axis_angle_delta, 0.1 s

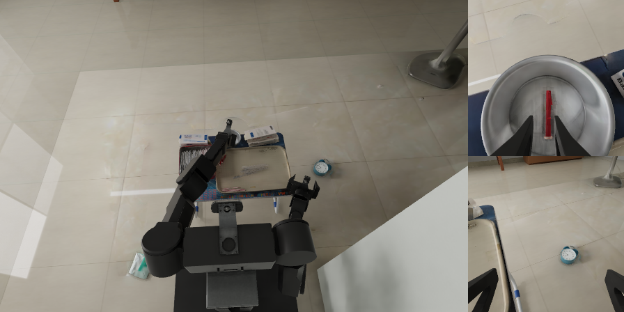R 388 -371 86, 88 -38 -30, -40 -92 0, 99. L 686 -8 44, 59 -18 -79, -29 -96 0, 19. Camera -197 -27 1294, 52 0 -85, -4 -100 -2

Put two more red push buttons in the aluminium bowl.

right position: 0.0 0.0 0.0; gripper: 9.9
left position: -0.1 -0.3 -0.1; rotation: -0.73 0.27 -0.62 0.4; gripper: 2.0
